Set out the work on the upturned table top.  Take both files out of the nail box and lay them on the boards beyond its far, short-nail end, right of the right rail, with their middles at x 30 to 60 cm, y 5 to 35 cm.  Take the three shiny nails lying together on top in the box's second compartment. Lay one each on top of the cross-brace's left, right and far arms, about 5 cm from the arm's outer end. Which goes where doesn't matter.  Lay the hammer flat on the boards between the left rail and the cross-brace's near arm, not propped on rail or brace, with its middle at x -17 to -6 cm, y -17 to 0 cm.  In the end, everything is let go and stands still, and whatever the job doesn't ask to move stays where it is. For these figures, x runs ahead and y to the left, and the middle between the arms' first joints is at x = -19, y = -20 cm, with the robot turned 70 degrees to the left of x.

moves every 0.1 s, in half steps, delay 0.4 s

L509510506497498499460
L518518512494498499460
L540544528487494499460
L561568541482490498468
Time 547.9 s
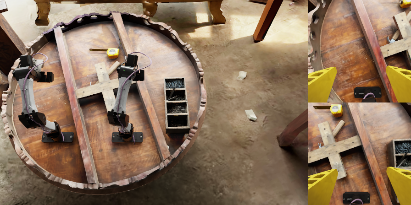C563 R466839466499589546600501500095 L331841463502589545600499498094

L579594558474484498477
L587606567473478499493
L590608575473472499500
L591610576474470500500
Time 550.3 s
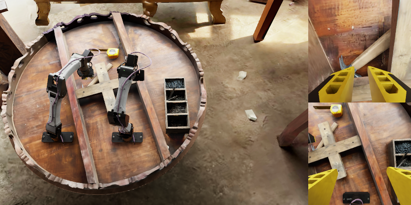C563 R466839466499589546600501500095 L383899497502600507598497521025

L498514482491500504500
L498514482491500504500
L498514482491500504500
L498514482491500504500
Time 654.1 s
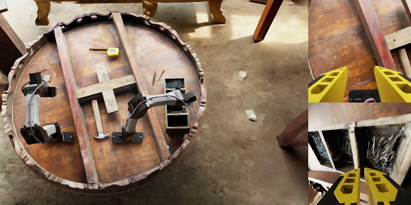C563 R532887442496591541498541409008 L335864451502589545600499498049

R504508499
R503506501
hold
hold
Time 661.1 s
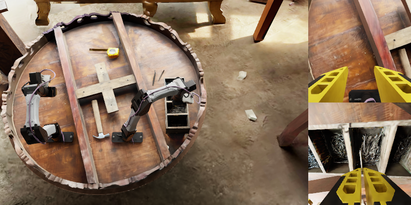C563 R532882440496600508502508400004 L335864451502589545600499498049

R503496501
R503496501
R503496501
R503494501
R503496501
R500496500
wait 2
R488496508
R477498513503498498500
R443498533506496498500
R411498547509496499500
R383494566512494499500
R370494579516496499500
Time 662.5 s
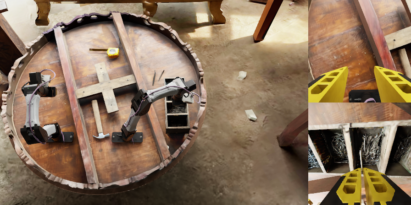C563 R532882441496600508502508400004 L335864451502589545600499498049

R364498585519498499500
R363502586518500502500
R366504587519502504500
R367504588519502504500
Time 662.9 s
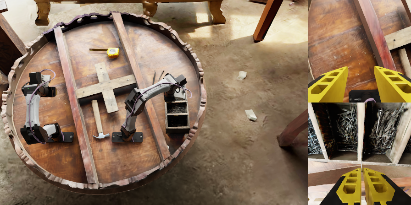C563 R517881448496600509508509401004 L335864451502589545600499498049

R366504587519504504500
R364502588519504504500
R367502588521504506500
R367502588521506506500
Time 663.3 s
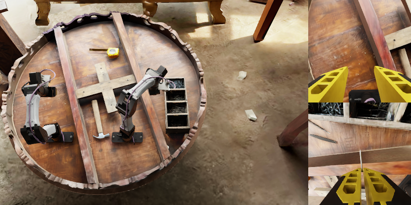C563 R493881461495599514515515402004 L335864451502589545600499498049

R368504587518506505500
R369508592515506504500
R372508600517504503500
R373504606518504502500
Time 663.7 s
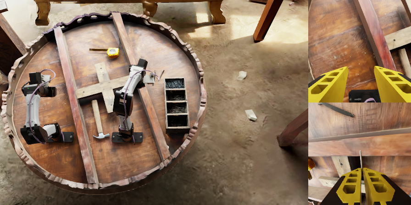C563 R469881475492597521521523405004 L335864451502589545600499498049

R374502603519504504500
R372500604519504504500
R371502602518504502500
R368504602518502502500
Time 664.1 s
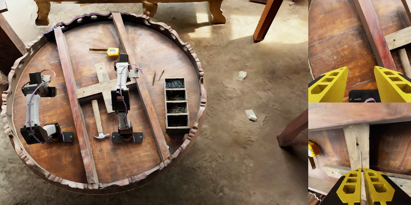C563 R444882487488596526525528407004 L335864451502589545600499498049

R374510596518502502500
R381518591516500502500
R410544574512502499500
R433566559509504499500
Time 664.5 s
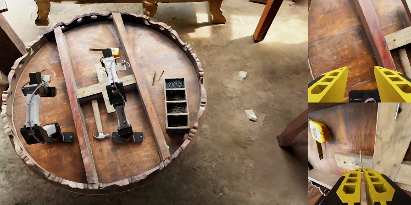C563 R421882501486593533527536411004 L335864451502589545600499498049

R468576535503506498500
R484572530503506498500
R493554526507504500500
R497548521507504500500
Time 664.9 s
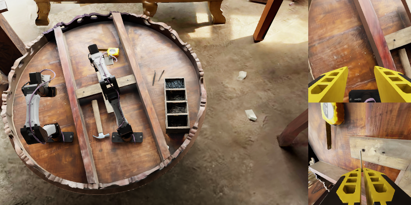C563 R401885513483591539529542414004 L335864451502589545600499498049

R499548513
R499544513
R499540510
R501538509
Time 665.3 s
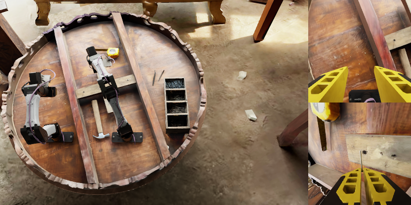C563 R398893516484591539528542414004 L335864451502589545600499498049

R502538506
R502534506
R502534503
R502534503
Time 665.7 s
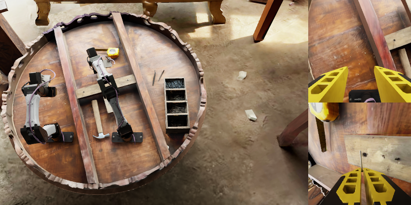C563 R398895516484590541527544414004 L335864451502589545600499498049

R502536503
R502534503
R502534503
R502534503
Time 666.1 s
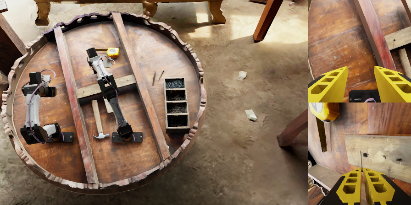C563 R397895517483589541527545415004 L335864451502589545600499498049

R502534503
R502534503
R503530501
R502520499
R501504502
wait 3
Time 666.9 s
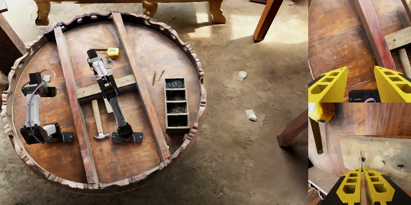C563 R398899517485590540527543414004 L335864451502589545600499498049

R500498500500500500514
R500498500500500500508
hold
R503504493
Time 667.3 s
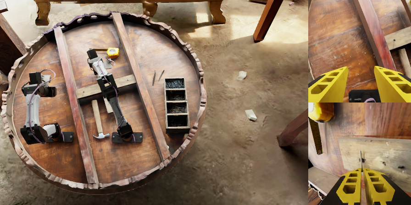C563 R398899517485590541527543414004 L335864451502589545600499498049

R503502493
R503502493
R501502494
R501502494
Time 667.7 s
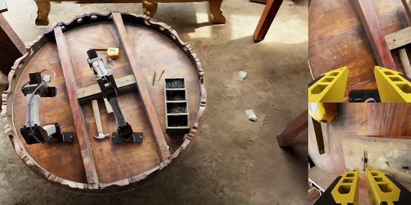C563 R398899518484589542527545415012 L335864451502589545600499498049

R501502494
R501502494
R501502494
R502502496
R501502494
R501502494
R501502494
R501502494
R501502494
R501502494
R502502496
R501502494
R502502496
R502502496
R501502494
R501502494
R502502496
R502502496
R501502494
R502502496
R501502494
R502502496
R501502494
R501502494
R501494494
R502488496
R506462484
R511438476
R526400445
R540364416
R567356405505500504500
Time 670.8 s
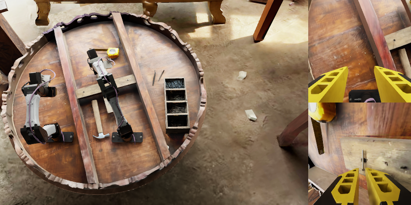C563 R398899517485590542527544414012 L335864451502589545600499498049

R588370408505502504500
R617420420499506503500
R643466427493508500500
R654490429490506499500
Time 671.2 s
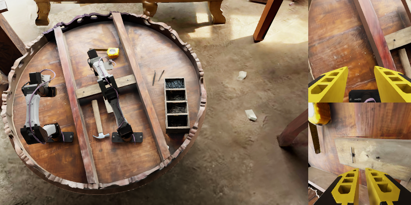C563 R402891508487592537528539412012 L335864451502589545600499498049

R650488429491504501500
R643478429494500502500
R639472432497498502500
R638476430496498501500
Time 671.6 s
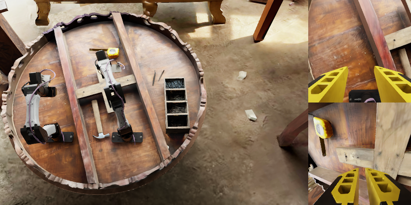C563 R421880495489593536522537410012 L335864451502589545600499498049

R639482427494496502500
R637486424493496500500
R637488424493494500500
R634488423493494500500
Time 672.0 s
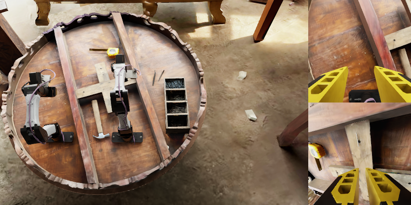C563 R447880484492595530515531406012 L335864451502589545600499498049

R632486424494492499500
R633486426494492499500
R635484432494492499500
R640484440494492499500
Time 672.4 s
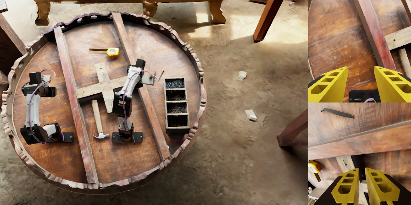C563 R473880473494597524508524403012 L335864451502589545600499498049

R640486440494492499500
R641488438494494499500
R642488435493494497500
R637488438493494497500
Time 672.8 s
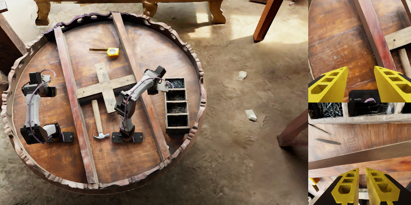C563 R497880460496598518503518402012 L335864451502589545600499498049

R632492439492494496500
R597500450493494497500
R566508461496492498500
R532512476499492498500
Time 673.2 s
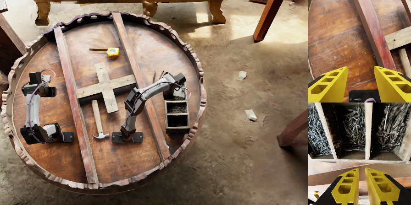C563 R522881450496599513499513401012 L335864451502589545600499498049

R521512488502492499500
R518510495502494496500
R519512497504496495500
R518510498504498495500
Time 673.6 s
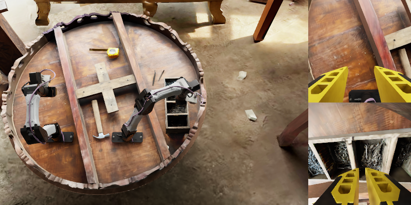C563 R538884441496600509497509400012 L335864451502589545600499498049

R515508497
R512504497
R511502498
R509502496
